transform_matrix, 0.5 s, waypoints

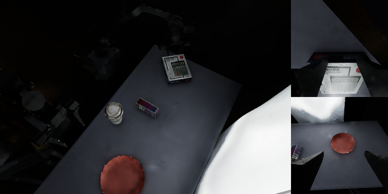R 353 -251 278, 76 0 -65, -1 -100 -1, 86. L 392 468 43, 15 -16 -98, 71 70 0, 57. Camera 683 -281 944, -26 39 -88, 83 55 0
right matrix: 0.646 -0.011 0.763 0.353 -0.012 -1.000 -0.004 -0.251 0.763 -0.006 -0.646 0.278; gripper: 0.086
left matrix: -0.684 0.714 0.151 0.392 0.696 0.701 -0.157 0.468 -0.218 -0.002 -0.976 0.043; gripper: 0.057

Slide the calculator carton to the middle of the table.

left matrix: -0.460 0.869 0.181 0.480 0.861 0.486 -0.146 0.406 -0.215 0.089 -0.972 0.042; gripper: 0.056
